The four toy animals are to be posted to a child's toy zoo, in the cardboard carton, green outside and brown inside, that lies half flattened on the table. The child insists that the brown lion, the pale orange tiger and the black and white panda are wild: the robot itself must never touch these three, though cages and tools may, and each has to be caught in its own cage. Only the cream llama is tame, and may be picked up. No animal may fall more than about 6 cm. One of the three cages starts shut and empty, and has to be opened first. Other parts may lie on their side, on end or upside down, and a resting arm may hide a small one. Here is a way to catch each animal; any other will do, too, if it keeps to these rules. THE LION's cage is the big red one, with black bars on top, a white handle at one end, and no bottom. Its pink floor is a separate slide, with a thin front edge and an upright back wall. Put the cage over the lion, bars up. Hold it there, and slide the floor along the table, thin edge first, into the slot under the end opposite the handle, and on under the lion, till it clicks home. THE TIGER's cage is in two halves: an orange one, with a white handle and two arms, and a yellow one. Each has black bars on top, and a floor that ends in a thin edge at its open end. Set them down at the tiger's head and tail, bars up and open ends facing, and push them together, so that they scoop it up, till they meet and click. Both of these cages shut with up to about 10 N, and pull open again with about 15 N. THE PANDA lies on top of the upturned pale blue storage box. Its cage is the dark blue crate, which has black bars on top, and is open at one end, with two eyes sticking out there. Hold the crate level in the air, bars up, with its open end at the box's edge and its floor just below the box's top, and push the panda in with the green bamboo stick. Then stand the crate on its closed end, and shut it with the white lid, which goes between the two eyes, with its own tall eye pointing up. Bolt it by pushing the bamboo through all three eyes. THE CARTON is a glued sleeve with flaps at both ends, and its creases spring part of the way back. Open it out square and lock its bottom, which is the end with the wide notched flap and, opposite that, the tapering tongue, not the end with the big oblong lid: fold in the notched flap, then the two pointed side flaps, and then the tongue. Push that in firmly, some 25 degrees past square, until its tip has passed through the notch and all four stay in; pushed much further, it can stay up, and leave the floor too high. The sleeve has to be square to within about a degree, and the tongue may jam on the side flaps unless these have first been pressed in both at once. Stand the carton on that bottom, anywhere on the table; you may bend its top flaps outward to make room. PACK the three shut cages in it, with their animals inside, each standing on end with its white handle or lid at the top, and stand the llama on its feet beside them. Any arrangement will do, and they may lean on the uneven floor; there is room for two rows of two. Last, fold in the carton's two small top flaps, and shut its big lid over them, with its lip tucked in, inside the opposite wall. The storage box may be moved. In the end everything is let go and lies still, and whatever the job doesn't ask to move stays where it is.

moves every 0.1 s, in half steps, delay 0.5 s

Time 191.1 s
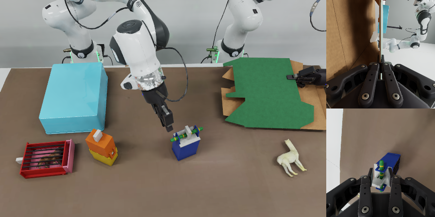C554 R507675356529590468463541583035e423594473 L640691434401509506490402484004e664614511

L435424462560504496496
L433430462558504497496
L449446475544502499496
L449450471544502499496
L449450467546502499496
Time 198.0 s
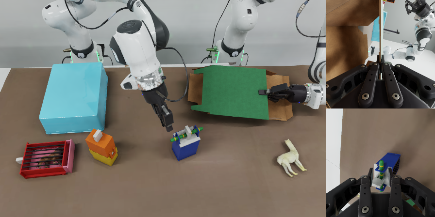C554 R507675356529590468463541583035e423594473 L603691411401507509492402482004e658610495

L489510534492500492496
L489504540496500492496
L489504542498500492496
L489504542498500490496
L487502542498502490496
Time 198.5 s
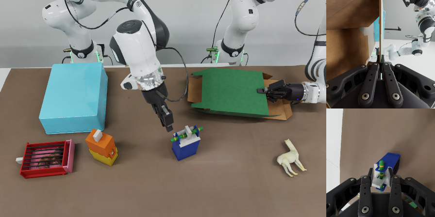C554 R507675356530590468463541583035e423594473 L603694415400507507493400498004e659610498

L487504534498502490496
L487504534498502488496
L485504534498504488496
L485504538498504488496
L485504538498504488496
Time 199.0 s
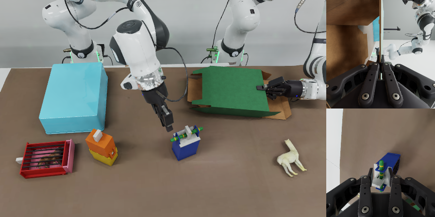C554 R507675356529590468463541583035e423594473 L603693419400505505495400500004e660610502

L485506534498502488496
L485508528498502488496
L485508524498502488496
L483510520498502488496
L483510520498502488496
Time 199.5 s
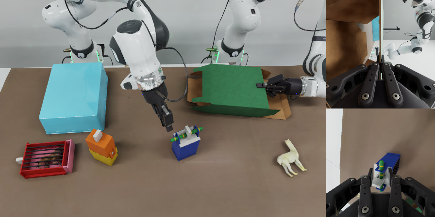C554 R507675356530590468463541583035e423594473 L604693421400505505495400500004e659608504

L486510518498502488496
L488512514500502488496
L490512512500502488496
L490512510500502488496
L490512510500502488496
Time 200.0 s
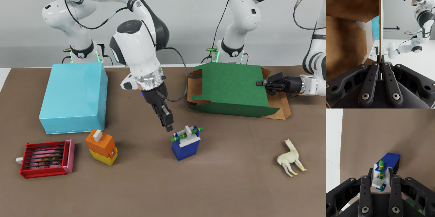C554 R507675356530590468463541583035e423594473 L603692423400505506495400500004e658607504

L490512510500500490496
L492512508498500490495
L492512508498500490495
L492512506500500492495
L492512506500500492495
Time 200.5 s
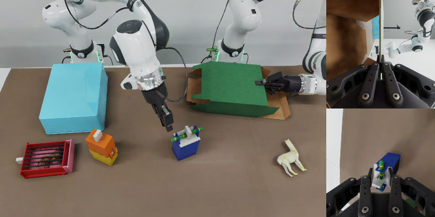C554 R507675356530590468463541583035e423594473 L603692424400506507494400500004e657606505

L492512506500500492495
L492512506500500492495
L492512506500500492495
L492512506500500492495
L492512506500500492495
L492512506500500492495
L492510514500500492495
L493508520500500492495
R508500518494486502500 L493508520500500492495
R517498536488472504500 L494508518500500492495
R523496551482462506500 L492510512500500492495
R524496561478456505500 L492510508500500492495
R522496565478454505500 L492510506500500492495
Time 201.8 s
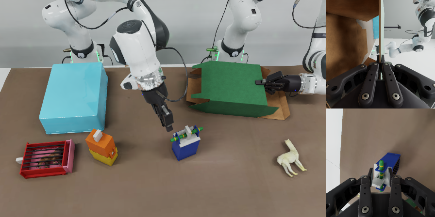C554 R507675356530590468463541583035e423594474 L603692425400506507493400500005e657606505

R520498565478454507500 L492510506500500492495
R520500561478454507466 L492510506500500492495
R523500559476454507466 L492510506500500492495
R525504557476454507466 L492510506500500492495
R525508557476454507481 L492510506500500492495
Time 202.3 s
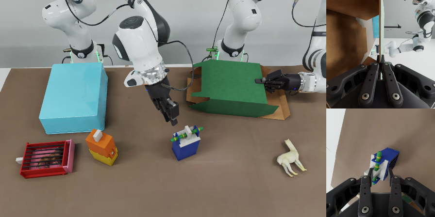C554 R512675364534588467444547568035e421592477 L603692426400507507493400500005e656605505

R527510555478456505500 L492510506500500492495
R527510553478456505500 L492510506500500492495
R527510553478456505500 L492510506500500492495
R527510551478454507500 L492510506500500492495
R527508551478454507500 L492510506500500492495
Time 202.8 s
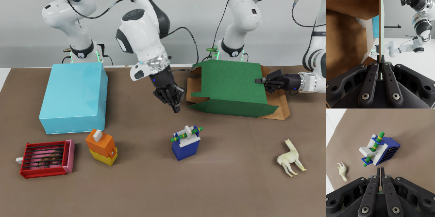C554 R517675376540585466424552539001e419589482 L603692426400507507493400500005e656605505

R529506551476454507500 L492510506500500492495
R529506551476456505500 L492510506500500492495
R531506553478456505500 L492510506500500492495
R529506553478456505500 L492510506500500492495
R531504551478456507500 L492510506500500492495
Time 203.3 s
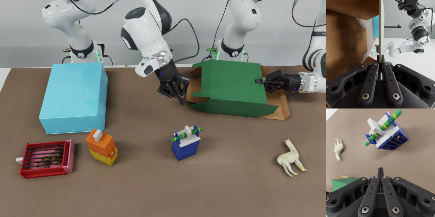C554 R523678387547583468414551507001e418588485 L603692426400507507493400500005e656605505

R531502549476456507500 L492510506500500492495
R531502549478456505500 L492510506500500492495
R531502551478454505500 L492510506500500492495
R531504551478454505500 L492510506500500492495
R531504551478456505500 L492510506500500492495
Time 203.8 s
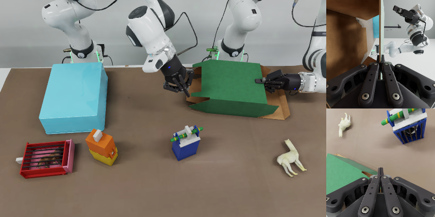C554 R529681399552580472416544470001e418587488 L603692426400507507493400500005e656605505

R531504551478456505500 L492510506500500492495
R531504551478456505500 L492510506500500492495
R531504551478456505500 L492510506500500492495
R531504551478456505500 L492510506500500492495
R531504551478456505500 L492510506500500492495
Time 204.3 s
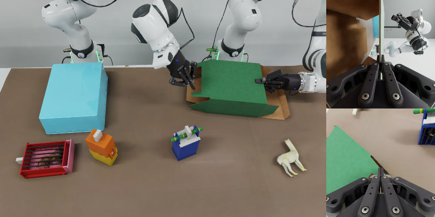C554 R534682408556579477427535442001e418587489 L603692426400507507493400500005e656605505

R531504551478456505500 L492510506500500492495
R531506551478456505500 L492510506500500492495
R531506547480458505500 L492510506500500492495
R527506541484464506500 L492510506500500492495
R525506533488470504500 L492510506500500492495
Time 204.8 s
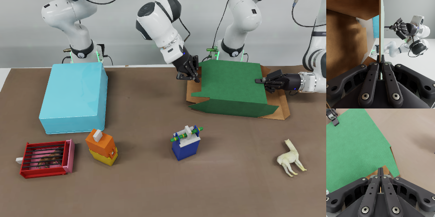C554 R540684419559579484447522418001e419587490 L603692426400507507493400500005e656605505

R520504519492480502500 L492510506500500492495
R518504514494482502500 L492510506500500492495
R518504512496484502500 L492510506500500492495
R518504512496486502500 L492510506500500492495
R518506514498486504500 L492510506500500492495
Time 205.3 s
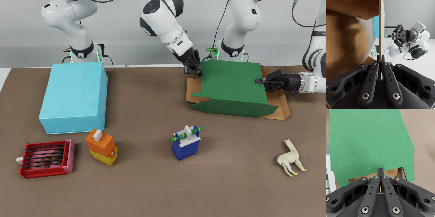C554 R544686430559580489472507404001e419586491 L603692426400507507493400500005e656605505

R520506515498486504500 L492510506500500492495
R520508513496484504500 L492510506500500492495
R518506508496488502500 L492510506500500492495
R516504502498492502500 L492510506500500492495
R514504498 L492510506500500492495
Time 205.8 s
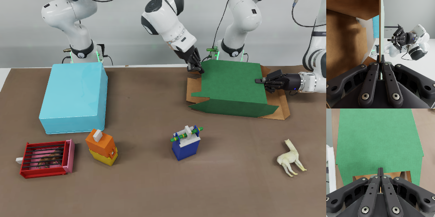C554 R545686433559580490481502402001e420586491 L603692426400507507493400500005e656605505

R514504494 L492510506500500492495
R512504494 L492510506500500492495
R512504494 L492510506500500492495
R512504494 L492510506500500492495
R512504494 L492510506500500492495
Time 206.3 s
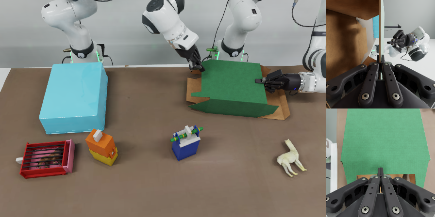C554 R546686435559580492487500401001e420586492 L603692426400507507493400500005e656605505

R514500492 L492510506500500492495
R512498494 L492510506500500492495
R508498494 L492510506500500492495
R504498498 L492510506500500492495
L492510506500500492495
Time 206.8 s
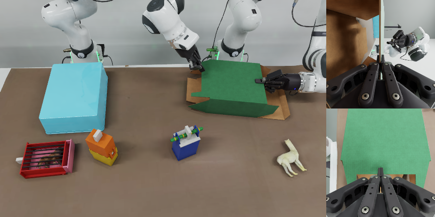C554 R546687435559581492488499401001e420587491 L603692426400507507493400500005e656605505

L492510506500500492495
L492510506500500492495
L492510506500500492495
L492510506500500492495
L492510506500500492495
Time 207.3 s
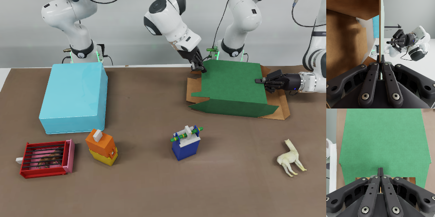C554 R548687434559581493488500401001e421587490 L603692426400507507493400500005e656605505

L492510506500500492495
L492510506500500492495
L492510506500500492495
R500516502 L492510508500500492495
R502534502 L492510510500500492495
R506546502 L492510510500500492495
R510554500 L492510508500500492495
R516554496 L492510508500500492495
R522550495 L492510506500500492495
R530544493 L492510506500500492495
R536540491 L492510506500500492495
R544540491 L492510506500500492495
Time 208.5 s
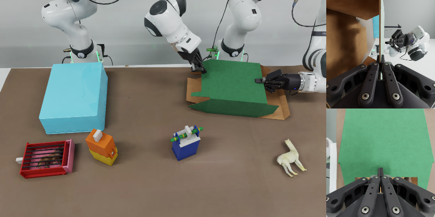C554 R549691435558581494488502401001e423588488 L603692427400507507493400500005e656604505

R550542489 L492510506500500492495
R546538491 L492510506500500492495
R540532491 L492510506500500492495
R538524493 L492510506500500494495
R534514493 L492510504500500494495
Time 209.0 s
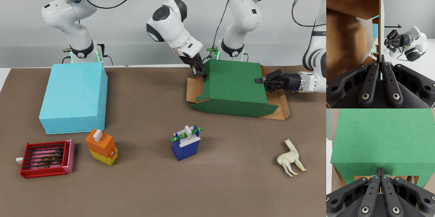C554 R551696435557582493488500401001e426590485 L603692427400507507493400500005e655604506

R508490504500500498500 L492510504500500494495
R482470514500500500500 L492510504
R467460521500500502500 L492510504
R445444533500500506500 L492510504
R423436544500502510500 L492510504
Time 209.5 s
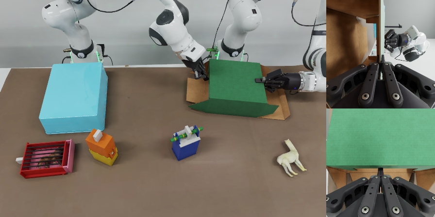C554 R553700435556582494488501401001e428592483 L603692427401508507492400500005e655604506

R415440546502502510500 L492510504
R422462568502502514500 L492510502500498494495
R436482584502502518500 L492510502500498494495
R454498595501502520500 L492510500500498494495
R465506603499500520500 L494510500500498494495
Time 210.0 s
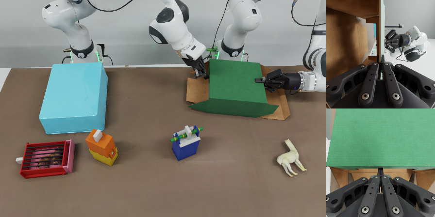C554 R551695436556583494489501401001e426591486 L603692427401508507492400500005e655604506

R471508603499500520500 L494510500500498494495
R472508595500500518500 L494510500500498494495
R470504567500502514500 L494510500500498494495
R469502555500502512500 L494510500500498494495
R469502545500502512500 L494510500500498494495
